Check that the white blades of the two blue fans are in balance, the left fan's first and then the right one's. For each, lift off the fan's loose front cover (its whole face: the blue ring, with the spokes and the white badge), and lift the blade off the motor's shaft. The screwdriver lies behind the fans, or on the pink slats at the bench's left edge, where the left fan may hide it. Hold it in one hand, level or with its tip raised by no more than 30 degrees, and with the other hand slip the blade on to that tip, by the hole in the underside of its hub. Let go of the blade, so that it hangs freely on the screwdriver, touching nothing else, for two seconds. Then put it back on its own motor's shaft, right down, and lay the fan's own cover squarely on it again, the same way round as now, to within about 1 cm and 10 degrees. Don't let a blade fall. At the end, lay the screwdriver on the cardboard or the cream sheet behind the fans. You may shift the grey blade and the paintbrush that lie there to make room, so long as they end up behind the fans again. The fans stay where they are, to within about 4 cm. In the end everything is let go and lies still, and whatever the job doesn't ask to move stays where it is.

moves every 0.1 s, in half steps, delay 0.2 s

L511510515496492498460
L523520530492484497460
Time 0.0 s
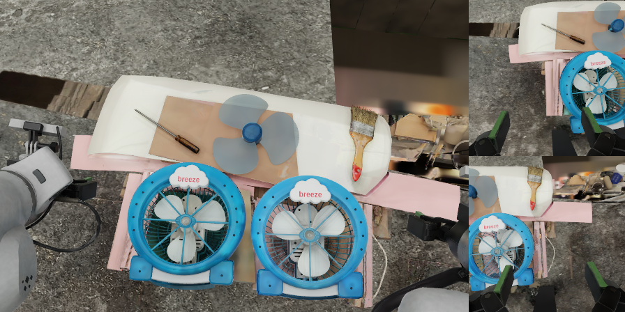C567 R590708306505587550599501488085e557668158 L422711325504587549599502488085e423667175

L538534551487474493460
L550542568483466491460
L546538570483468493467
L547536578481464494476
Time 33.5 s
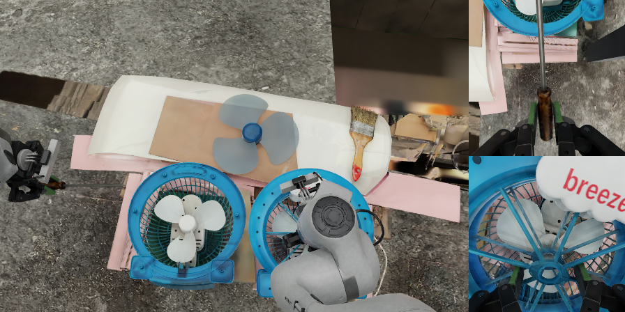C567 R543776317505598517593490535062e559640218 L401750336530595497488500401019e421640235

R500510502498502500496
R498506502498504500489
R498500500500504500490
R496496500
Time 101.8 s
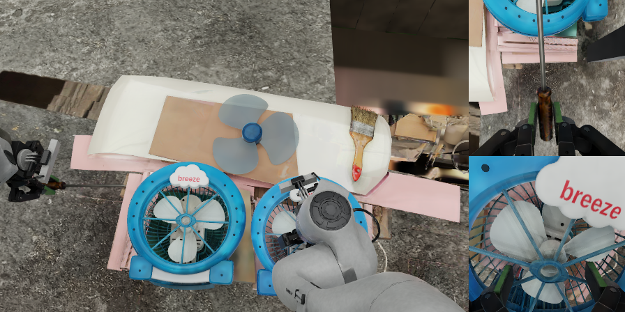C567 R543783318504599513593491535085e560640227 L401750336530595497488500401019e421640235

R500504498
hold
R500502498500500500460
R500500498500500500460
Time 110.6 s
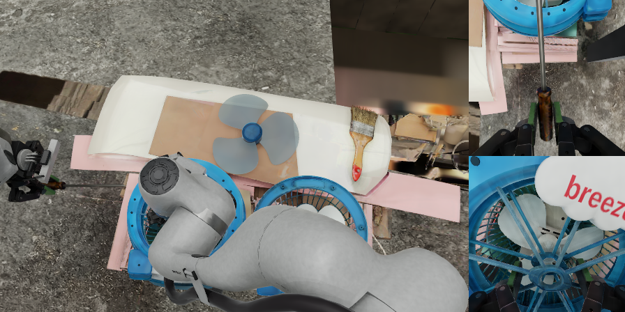C567 R470781327502600507594495533066e544652257 L401750336530595497488500401019e421640235

R504498496
R503500494
R503500494
R503502494
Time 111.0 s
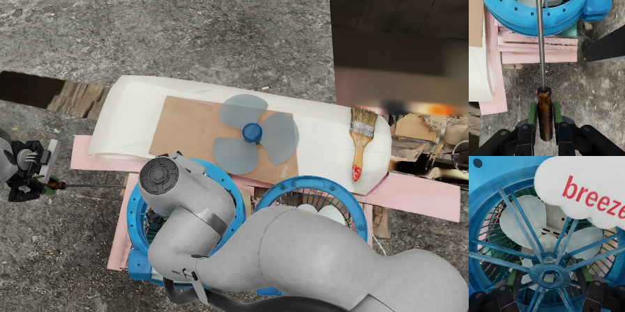C567 R470780327502600507594496533066e544652257 L401750336530595497488500401019e421640235

R506502496
R506502496
R506502496
R504502496
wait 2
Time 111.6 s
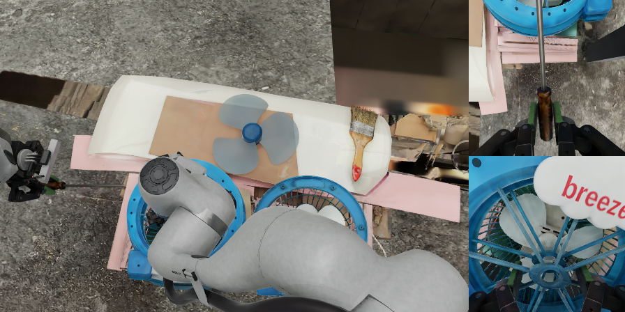C567 R470780327502600507594496533066e544652256 L401750336530595497488500401019e421640235

hold
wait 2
R500472500500498500514
R500446498500498500514
R506406496500498500511
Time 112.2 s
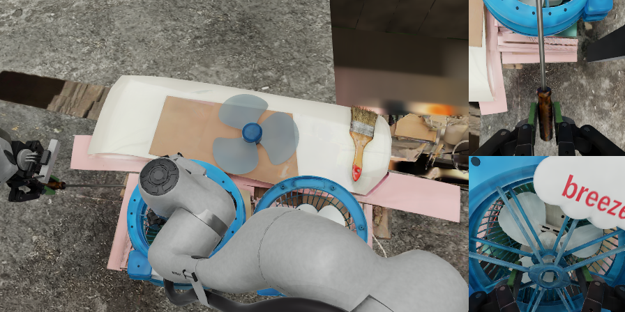C567 R471780326502600507594496533068e544651255 L401750336530595497488500401019e421640235

R514374495
R542390495
R568420492
R585454489504498500500
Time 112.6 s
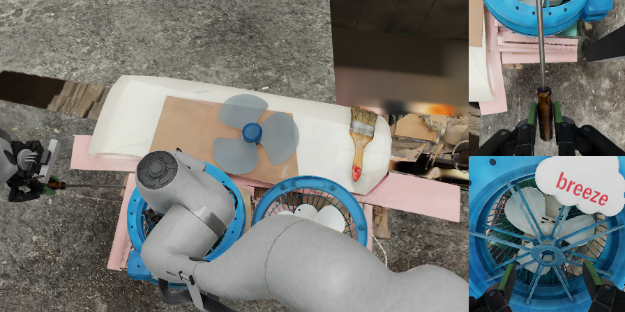C567 R471769325502600505594496533080e546648249 L401750336530595497488500401019e421640235

R599482486
R603492483506498500500
R603494485506498501500
R599490490508498501500
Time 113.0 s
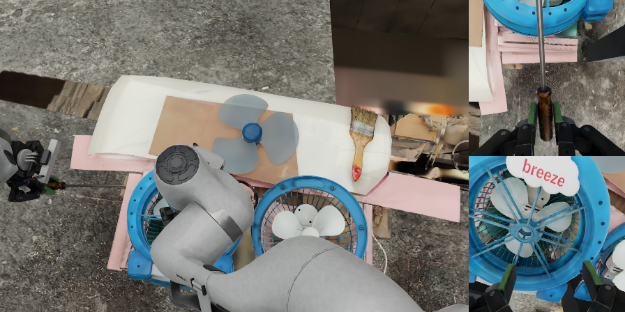C567 R485761322504600505594495533080e551643237 L401750336530595497488500401019e421640235

R599488490510498503500
R598488492510498503500
R598488492510498503500
R598486492510496503500
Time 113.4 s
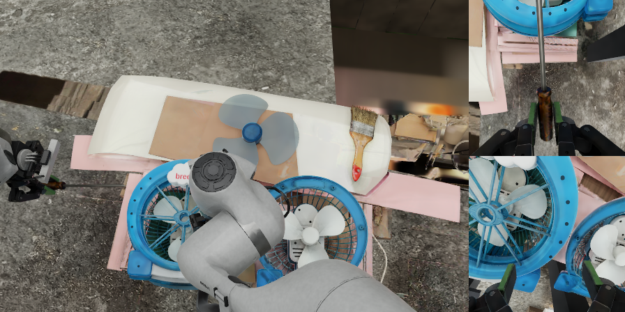C567 R498761319504600505594494533080e554641228 L401750336530595497488500401019e421640235

R596486494510496503500
R594486494510496503500
R594486494512498503500
R594486494512498501500
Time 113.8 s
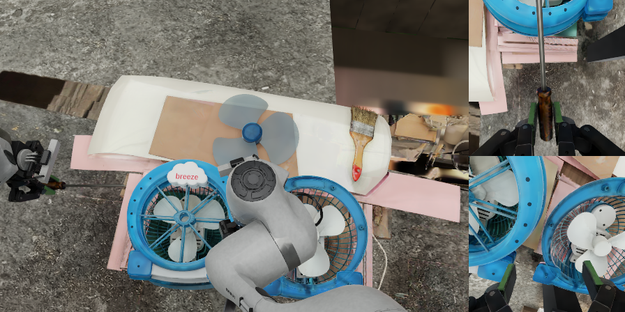C567 R515760316505600506594494533080e558640217 L401750336530595497488500401019e421640235

R594488494510496501500
R596488496510496501500
R594490496510496503500
R588510501510496503500
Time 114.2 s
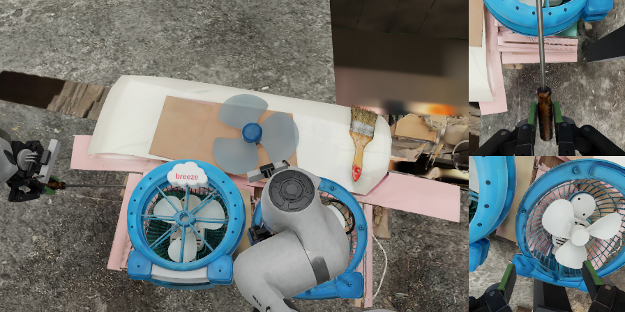C567 R529760313505600507594493533080e561641208 L401750336530595497488500401019e421640235

R579532504510496501500
R569546506510496501500
R545536510510496499500
R528538518508496499500
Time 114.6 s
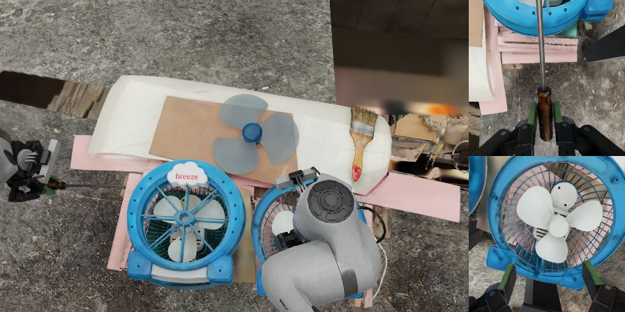C567 R540762310504600509594493533080e562642203 L401750336530595497488500401019e421640235

R514536525508496499500
R508540527506496500500
R506536530506496498500
R506534530506496498500
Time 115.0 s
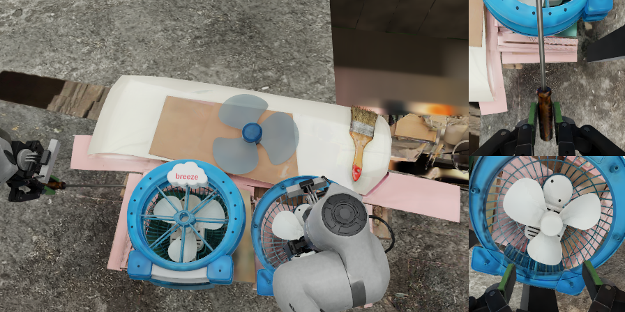C567 R545769309503599510594493533080e562641205 L401750336530595497488500401019e421640235

R504530530506496498500
R502526530506496498500
R502522528
R500520528
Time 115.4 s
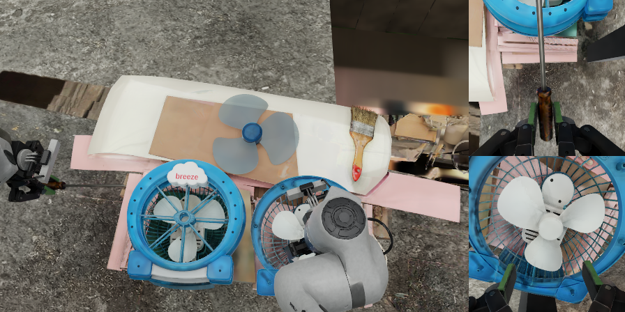C567 R545774309504599511594493533080e562641209 L401750336530595497488500401019e421640235

R500520528
R500516526
R500512526
R498510524
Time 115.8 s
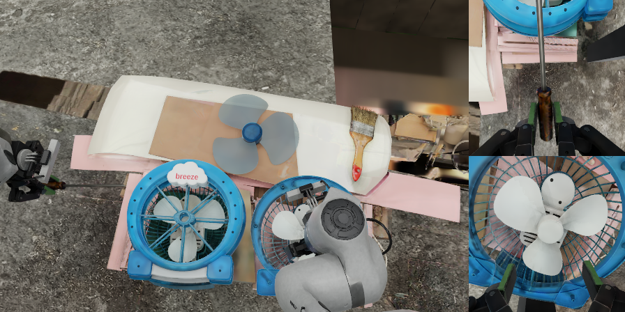C567 R546776310504599510594493534080e561640212 L401750336530595497488500401019e421640235

R498506524
R498504524
R498502524
R498502524
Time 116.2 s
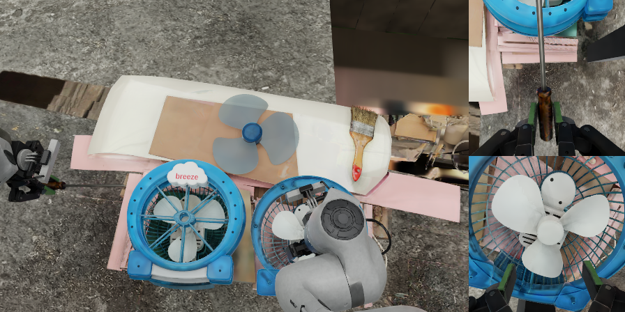C567 R546777310504599510594493534080e561640214 L401750336530595497488500401019e421640235

R498502520
R497502514
R497500512
R497498508
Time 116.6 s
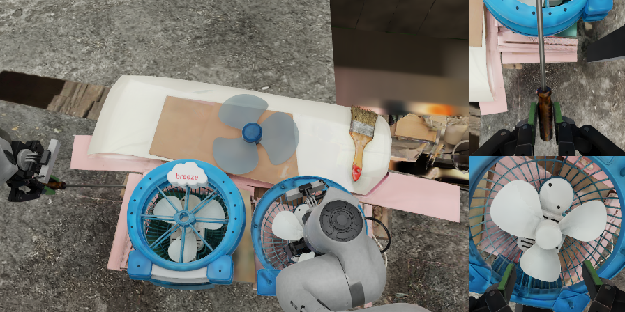C567 R546778312504599513593491535080e561640215 L401750336530595497488500401019e421640235

R499498506
hold
hold
hold
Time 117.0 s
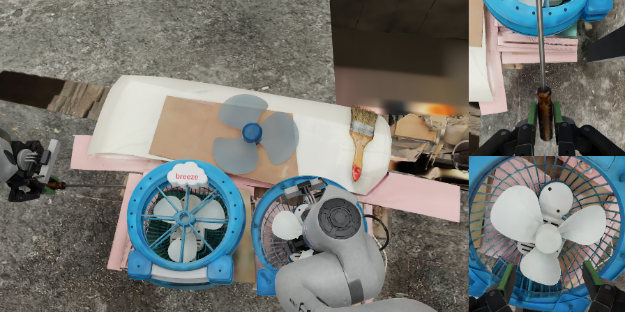C567 R546778313504599513593491534080e561640216 L401750336530595497488500401019e421640235

hold
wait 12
R502512498498500500479
R502526498498500502479
R504540500498500502482
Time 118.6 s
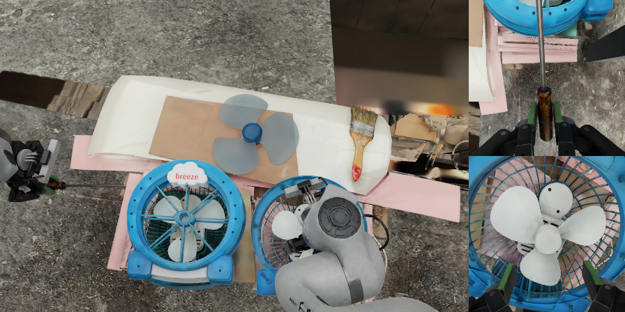C567 R546778313504599513593491534077e561640217 L401750336530595497488500401019e421640235

R502548502498500502491
R500548506
R499544510
R497536510
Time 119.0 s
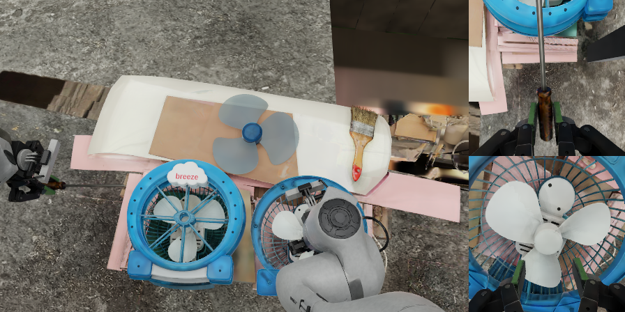C567 R546782312504599511593492535058e561640221 L401750336530595497488500401019e421640235

R495530512
R495524512
R493520517
R492518521
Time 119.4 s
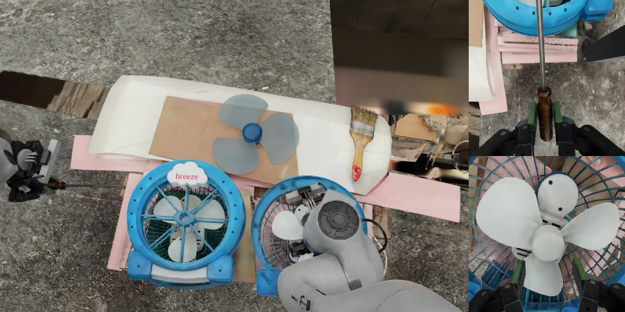C567 R547786312504599510593492535058e561640226 L401750336530595497488500401019e421640235

R490514523
R490512523
R492510519
R493508517
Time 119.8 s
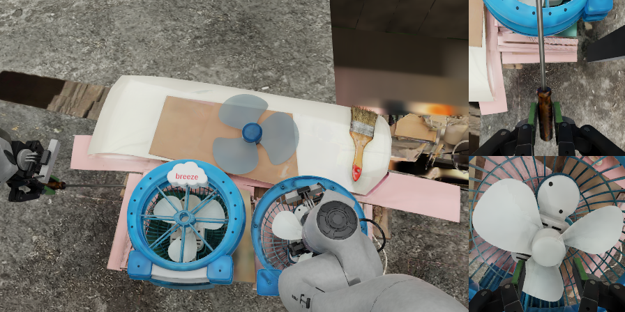C567 R547788313504599511593492535058e560640229 L401750336530595497488500401019e421640235

R493506515
R493504513
R493504513
R495504510
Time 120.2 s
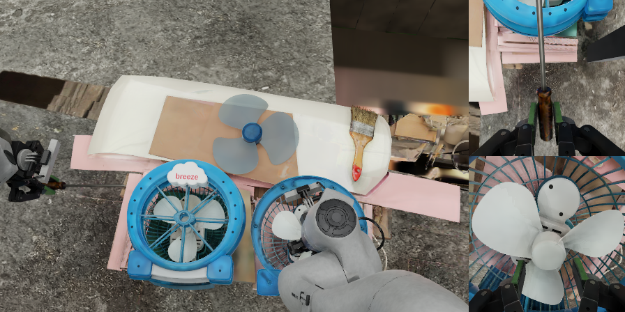C567 R546788314504599511593492535058e560641230 L401750336530595497488500401019e421640235

R497504506
R498504504
hold
hold
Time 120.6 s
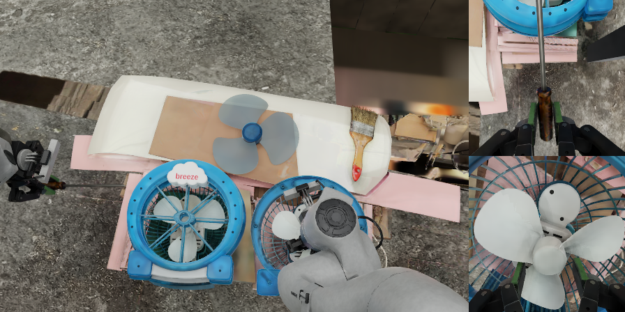C567 R546789315503599512594493534058e560641232 L401750336530595497488500401019e421640235

hold
hold
hold
R502498498500500500460
R502498498500500500460
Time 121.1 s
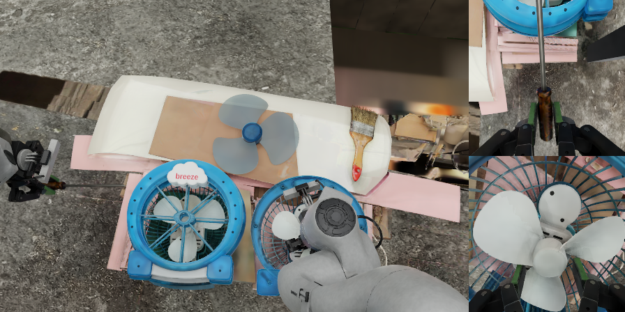C567 R546789315503599512594493534058e560641232 L401750336530595497488500401019e421640235

R502498498500500500460
R502498498500500500460
R500498498500500500461
R500498498500500500461
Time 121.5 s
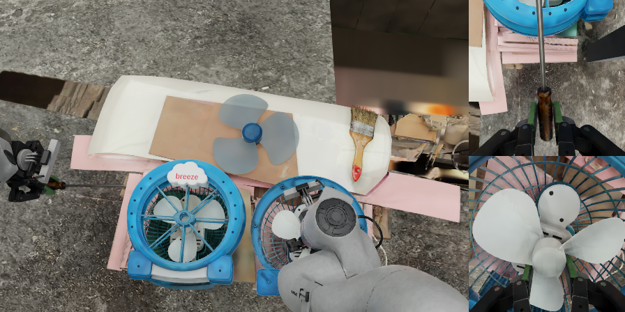C567 R546789315503599512594493534039e560641232 L401750336530595497488500401019e421640235

R500498498500500500461
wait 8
R500490496
R500484496
R498470494
R497460492
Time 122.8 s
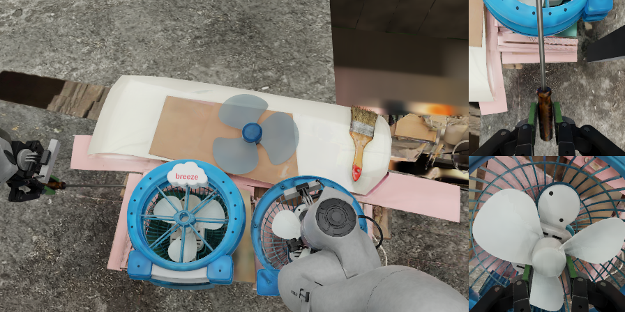C567 R546789315503599512594493534039e560641231 L401750336530595497488500401019e421640235

R495424488
R495390484
R481362488501506510490
R469346493501514518490
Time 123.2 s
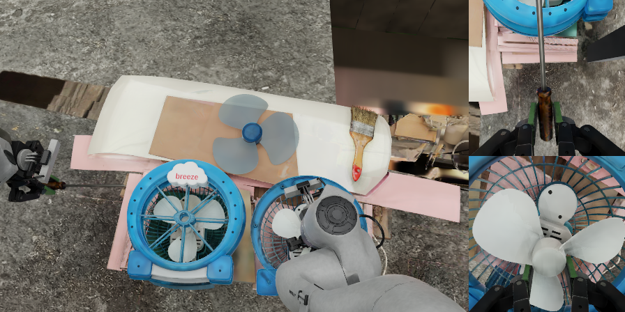C567 R545783315504599511594493533039e561640224 L401750336530595497488500401019e421640235

R454346500500524528490
R446354504499528534490
R437366509495530539490
R431376514493532541490
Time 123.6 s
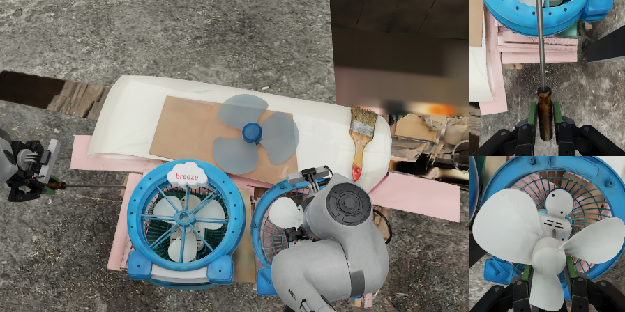C567 R540760314495599513597502523039e564642204 L401750336530595497488500401019e421640235

R421402517494524543490
R413426517494518545490
R425454514493512537490
R423472514493506537490
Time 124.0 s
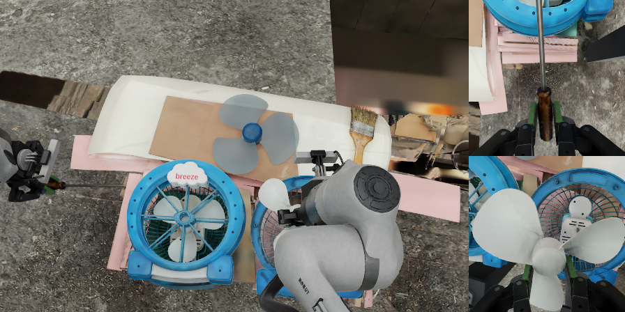C567 R529743316476596515597523510039e567643196 L401750336530595497488500401019e421640235

R415480517493500541490
R425486520495498535490
R422488527497498536490
R418490533499498538490
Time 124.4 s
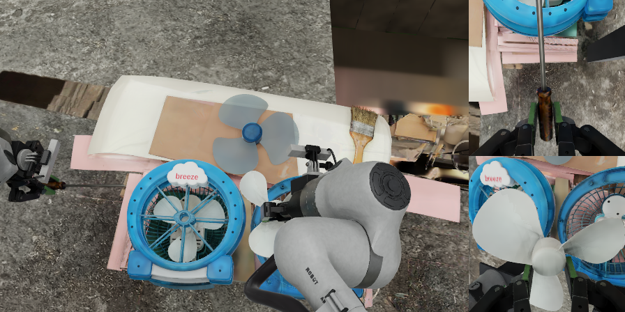C567 R517738315458590513591542507039e571643197 L401750336530595497488500401019e421640235

R429494534501498532490
R425496536501498534490
R419494539501498536490
R431496538501498532490
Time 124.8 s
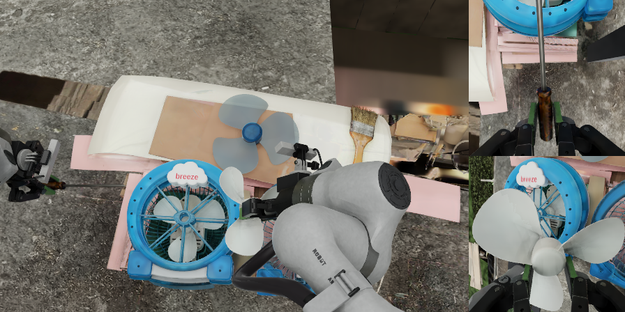C567 R507735316444582512583556508039e573643200 L401750336530595497488500401019e421640235

R427496540501498532490
R421496543501500534490
R431498542500500530490
R427500542501500532490
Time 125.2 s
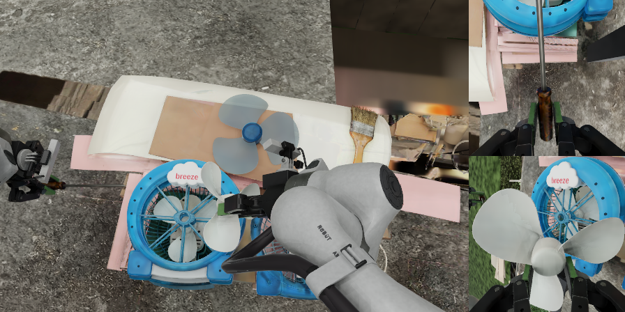C567 R493732318427568511568572509039e574641207 L401750336530595497488500401019e421640235

R421500543501500534490
R431500540500500530490
R433502538500498528490
R439502537500498526490
